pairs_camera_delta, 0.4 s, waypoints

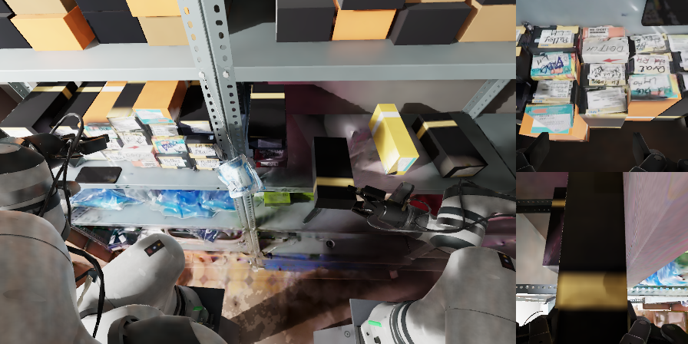R 288 71 769, -87 -39 31, 3 58 81, 67. L -434 -91 615, 9 -37 93, -100 -4 8, 89. Camera 711, -4 -58 -81

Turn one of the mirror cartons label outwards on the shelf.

R: position x=-1 y=-10 z=-14 rotation rx=+3.8 ry=+1.3 rz=-1.0 grip=-40
